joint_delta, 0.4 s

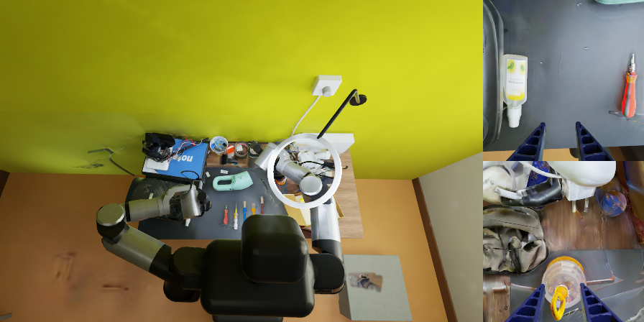R joints -88 -23 91 -50 -78 84 52, 450 -181 98, 0 -47 -88, -100 0 0, 33. L joints -63 85 -75 -137 67 69 15, 260 246 151, 14 0 -99, 0 -100 0, 29. Camera 61 57 1308, 36 -1 -93, 2 -100 1

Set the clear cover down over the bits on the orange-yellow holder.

R500499501499500499500518 L500500500500500500500501
